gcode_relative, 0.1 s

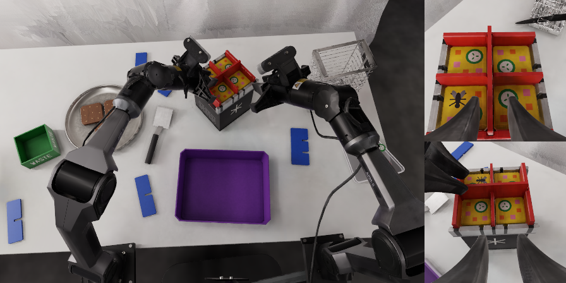R 395 -121 291, 61 45 -65, 60 -80 1, 25. L 463 6 225, 42 -60 -68, -81 -58 1, 25. Camera -2 0 906, 38 1 -93, -4 -100 -2

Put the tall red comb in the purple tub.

T1 G91 G1 X0.0 Y0.0 Z0.0 A0.0 B0.0 C0.0 S23.9
T2 G91 G1 X3.7 Y-5.2 Z-6.4 A0.1 B-0.2 C0.0 S23.9
